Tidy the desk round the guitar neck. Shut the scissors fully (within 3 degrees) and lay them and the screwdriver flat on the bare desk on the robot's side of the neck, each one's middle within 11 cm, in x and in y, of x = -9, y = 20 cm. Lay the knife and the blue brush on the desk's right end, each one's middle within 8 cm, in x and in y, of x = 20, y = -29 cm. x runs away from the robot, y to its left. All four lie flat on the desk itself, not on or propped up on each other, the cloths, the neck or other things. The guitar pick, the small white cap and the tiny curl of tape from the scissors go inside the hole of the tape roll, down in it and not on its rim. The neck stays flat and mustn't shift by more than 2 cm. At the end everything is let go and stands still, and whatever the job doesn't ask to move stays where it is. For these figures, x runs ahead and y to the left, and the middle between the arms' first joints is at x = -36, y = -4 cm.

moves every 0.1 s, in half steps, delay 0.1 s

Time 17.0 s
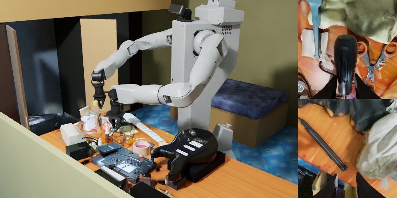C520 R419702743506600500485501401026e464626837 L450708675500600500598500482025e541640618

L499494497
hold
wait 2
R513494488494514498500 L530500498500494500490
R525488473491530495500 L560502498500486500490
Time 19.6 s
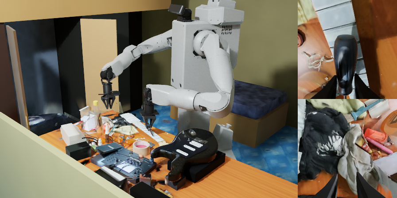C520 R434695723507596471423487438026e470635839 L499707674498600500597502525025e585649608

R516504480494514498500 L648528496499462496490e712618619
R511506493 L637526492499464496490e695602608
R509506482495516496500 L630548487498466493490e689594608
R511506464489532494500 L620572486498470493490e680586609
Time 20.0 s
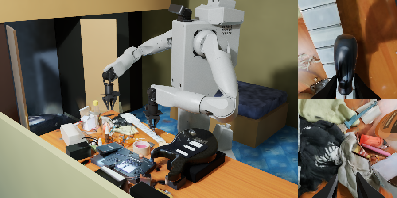C520 R436695719504594467417486447026e471639838 L504708675498600501595502530025e594657613

R519516452488538493500 L610578484498472493490e664578606
R528524451488536491500 L598582486498476493490e647570600
R525528449486536491500 L585578488498480493490e627560590
R521528448486538491500 L574572490498484493490e608550579
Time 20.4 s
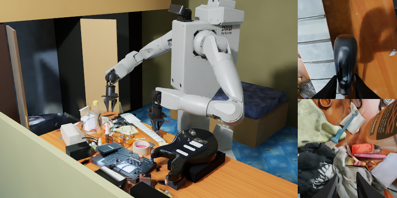C520 R437697710498591459405485472026e475647834 L510712675497600501593502536025e605664620

R520530450488538491500 L563558495500488494516e586540567
R523532447489536490500 L551546499500492494516e564530553
R526534446487536489500 L535530504502496494513e542520536
R510522448488540491500e459458483 L520516509
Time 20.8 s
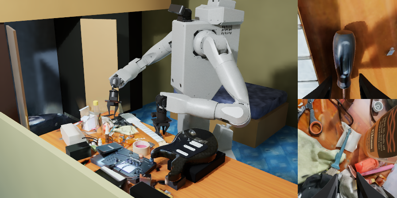C520 R443702700493588452401490495026e480657829 L517719673498600499591502542038e615669628

R476506449485550499500e479488471 L507506509
R484514445486550497500e502520458
R500520458491534495500e506522466
R517534464496514492500e499512468
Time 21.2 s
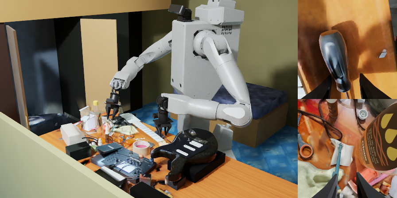C520 R439703692481584449403491522026e476654825 L519720674500600501591500542039e618670630

R508532473 Le505510515
R488522481 Le505512517
R481508482e476478483
R491508484e471470485 L506504506
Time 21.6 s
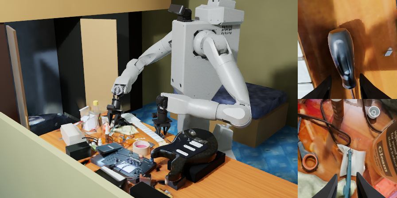C520 R442710687482584449403495525026e476656820 L517719673499600500591501542039e617671631

R491506490 L505504504
R484502492 L504502501
R491510497 L504502501
R496510499e480472497 L502502501
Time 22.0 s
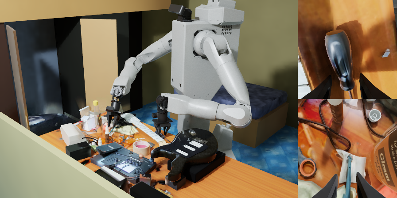C520 R441711685483584448403495525026e473653819 L518719673499600500591501542039e618671632

R500510500e475466498 Le506508513
R491500501 L504502501e505510515
R479488499498502506500 L503504503
R486496503 L503504503
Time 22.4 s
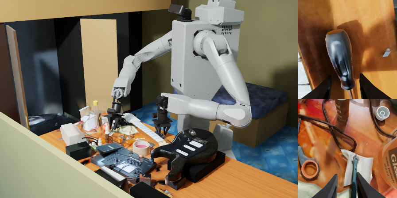C520 R442714684484584448403496524026e470649818 L518719673499600500591501542039e618672633

R494500504e495492502
R494500504
R494502506
R492498505
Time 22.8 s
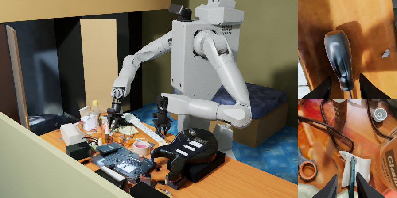C520 R442714684483584448403495524026e470649817 L518719674499600501591500542039e618672634

R492498504
R494500504
R494500504
R494500504
R494500506
R494498504
R495500502
hold
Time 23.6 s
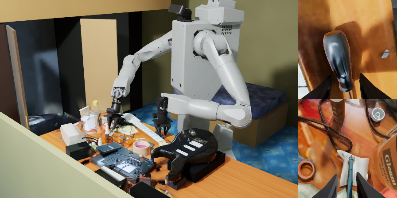C520 R441714685482584448403494524026e470648818 L518720674500600501591500542039e618672634

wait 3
R494510506500506500500 L500470500
R488524510500510500500 L500440500
R491526507500506500500 L490426480
R502530505e491488497 L479428452496504505500
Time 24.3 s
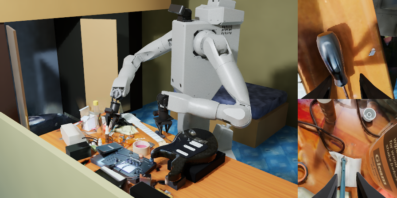C520 R438714685479583449404493528026e470649818 L520715676503600503591496541039e618671632

R506522502e485480495 L479440441496504505500
R500508500 L482464432497506503500
R492500499 L480482427497508501500e497456456
R501506498 L482496426498508499500e497454454
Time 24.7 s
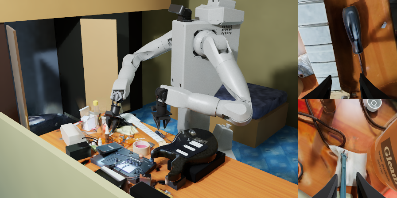C520 R439719686480584449404494528026e469647818 L516704664499600501592500538039e615664622

R503506497e491488495 L491500442
R505504498500500500495e489486494 L482492432497504503500
R503500499500500500495 L480494431499506502500e496458464
R501498498502500501490 L482496426500506500500e494448457
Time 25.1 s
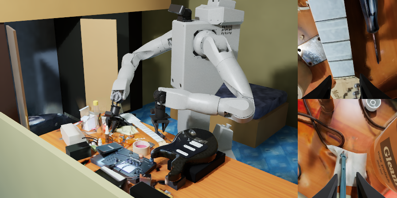C520 R439720686479583449404494529026e468645817 L514705654500600501594500534039e615658617

R504502499501498498490 L491498435496504499500
R505502498501498498490 L481488429495504502500
R505502498500500500493 L479492433497506501500e490458469
R503502499500500500494 L480496427500508500500e488452464
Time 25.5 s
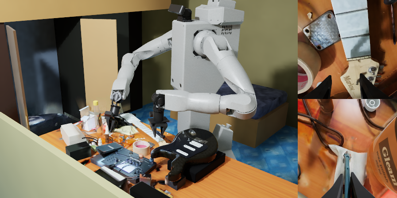C520 R438719686479584449404494529011e467645817 L511705641500600501595499530039e615651611

R505502498500498500495 L484490433
R505502498500498500495 L478484426495502502500
R504502499500500500495 L480490431499506502500
R504502499501500498505 L479496429500508500500e487464476
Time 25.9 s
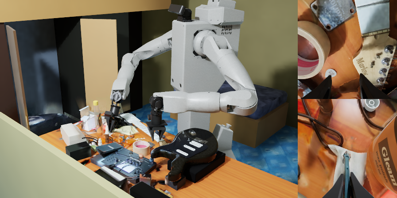C520 R438719686479583449404494529010e467645817 L508704630501600500596499527039e613645607

R504502499e495494496 L485496441e489464477
R504502499 L481496436497502503500
R504502499 L475504427499504504500
R503502497 L483516441500504500500
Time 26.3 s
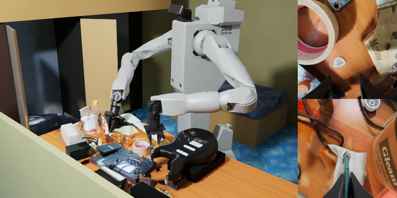C520 R438719686480584449404494529010e467644817 L505705618501600501598499521039e611641604

R505502498 L491528467
R503502499 L491536495e493506502
R503480499 L495538507e495506502
R501458496 L497526501
